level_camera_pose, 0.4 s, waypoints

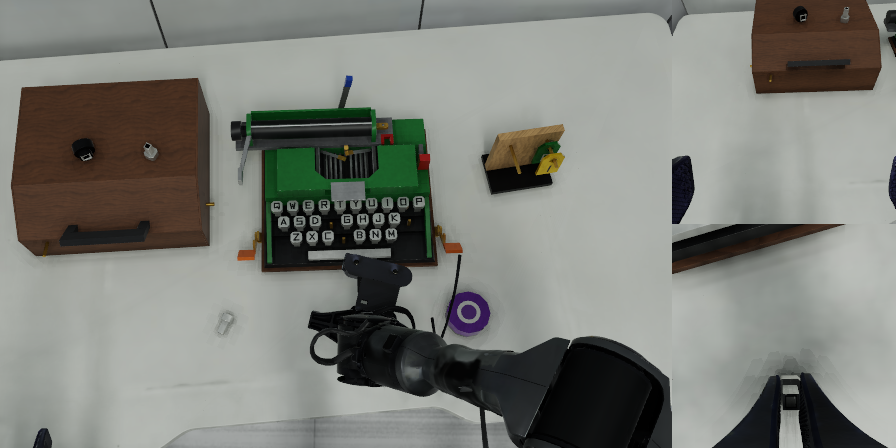R 44 921 224, 7 94 33, 97 1 -23, 8. L -324 701 55, -6 55 83, 100 3 6, 100. Camera 946, 0 93 37, 100 0 0
R511730306507594533597501477008 L419675264494555583600503506100

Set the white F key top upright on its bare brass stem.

R510720306508594533597500478000 L425672266506558581599488502085
